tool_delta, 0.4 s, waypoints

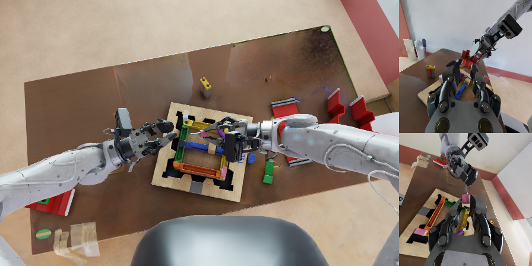R 18 763 222, -97 24 10, -2 -42 91, 18. L -77 769 232, 92 -16 35, 31 -24 -92, 20. Camera 1005, 0 96 28, 100 0 0

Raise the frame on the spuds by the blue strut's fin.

R443390409499474542482 L480496499533490455501
